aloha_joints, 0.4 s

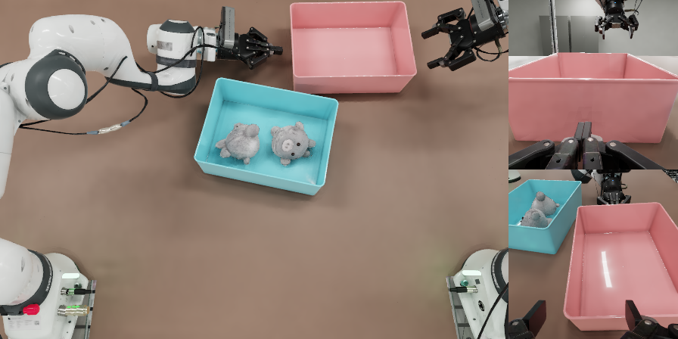R joints -26 20 21 -122 53 120 -130, 548 -401 152, -2 76 -65, 100 -1 -3, 86. L joints -10 73 -30 -68 -80 132 139, 628 -35 47, 0 -98 -17, -100 0 0, 1. Camera -91 27 1040, 34 1 -94, -1 -100 -1
[-0.177, 1.268, -0.527, -1.193, -1.395, 2.302, 2.424, 0.01, -0.446, 0.343, 0.365, -2.131, 0.920, 2.100, -2.264, 1.00]

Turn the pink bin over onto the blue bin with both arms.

[-0.182, 1.269, -0.526, -1.188, -1.394, 2.305, 2.417, 0.00, -0.590, 0.884, 0.353, -1.596, 0.960, 1.726, -2.400, 1.00]
